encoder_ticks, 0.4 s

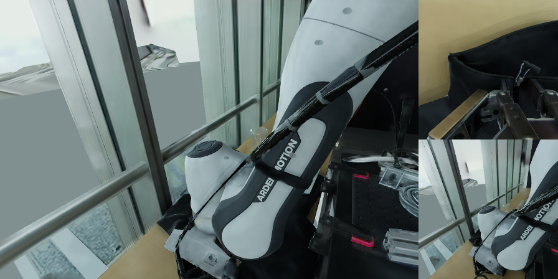R joints 39 56 -9 -100 18 154 104, 543 307 45, -1 0 -100, 100 6 -1, 30. Camera 333 565 559, 56 -71 -42, -81 -58 -10
2497,2688,1946,916,2254,3800,3236,30

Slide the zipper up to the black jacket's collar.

2497,2684,1946,912,2254,3800,3235,31
